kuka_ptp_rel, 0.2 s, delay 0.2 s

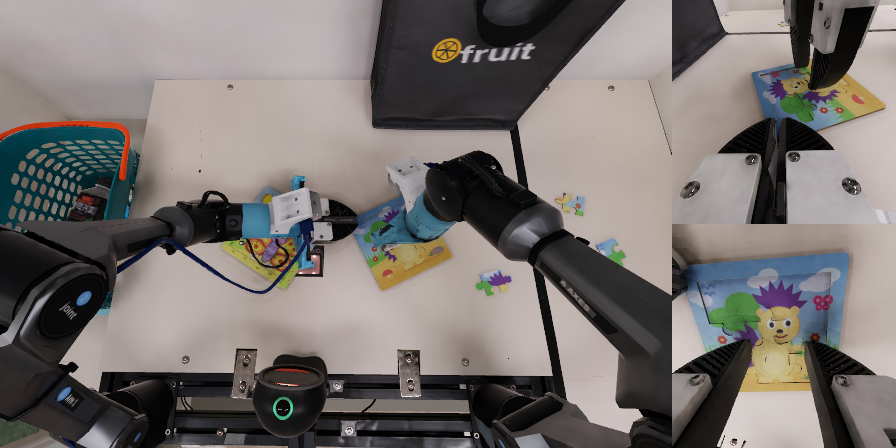R joints 23 99 -62 2 56 2, 281 -152 26, 1 4 -100, 37 -93 -4, 51. L joints -23 121 -51 74 -57 -25, 311 -46 20, 12 -91 -39, -99 -12 -2, 4. Camera 143 -26 585, 28 1 -96, 1 -100 -1

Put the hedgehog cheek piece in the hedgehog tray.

R: PTP_REL {A1 -7.79, A2 -0.56, A3 -0.21, A4 -0.34, A5 0.62, A6 8.90}
R: GRIP(51.6)
L: PTP_REL {A1 0.09, A2 0.06, A3 -0.01, A4 0.08, A5 -0.17, A6 -0.12}
L: GRIP(3.4)
